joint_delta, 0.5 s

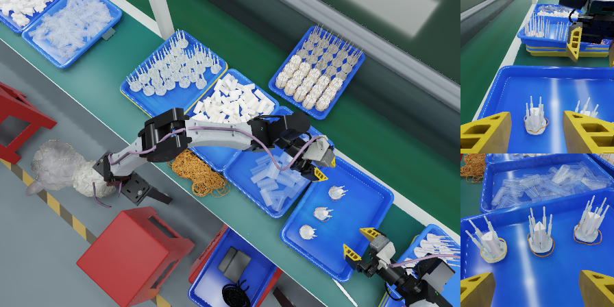R joints -7 91 49 -38 -64 -79, 290 -288 123, 19 88 -43, 98 -22 -1, 62. L joints -43 134 103 11 41 12, 388 -110 175, 8 -97 -25, -100 -9 2, 39. Camera 92 3 947, 21 16 -96, 62 -78 0

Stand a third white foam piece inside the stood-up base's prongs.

R500500500500500500501 L500503504496500501501
